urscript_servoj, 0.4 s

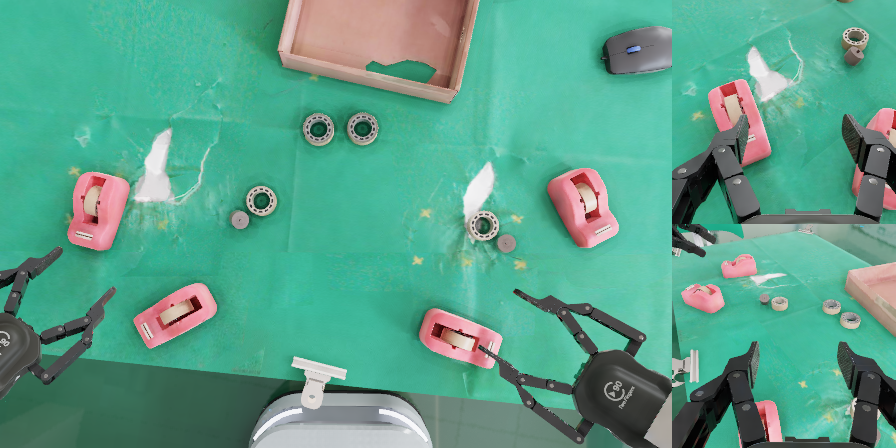R joints 33 -32 -32 57 -22 -67 -35, 379 -166 174, 50 81 -31, 85 -52 1, 64. L joints -26 15 43 -79 -1 28 38, 421 307 105, 67 -46 -58, -60 -80 -5, 74. Camera 451 2 709, 5 1 -100, 1 -100 -1
servoj([0.5760, -0.5580, -0.5590, 0.9996, -0.3885, -1.1726, -0.6059]) # right
rq_move(92) # right
servoj([-0.4561, 0.2663, 0.7496, -1.3716, -0.0112, 0.4928, 0.6719]) # left
rq_move(68) # left

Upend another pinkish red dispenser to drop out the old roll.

rq_move(89) # right
servoj([-0.1853, 0.5262, 0.4050, -1.3625, -0.2587, 0.3544, 0.9054]) # left
rq_move(53) # left
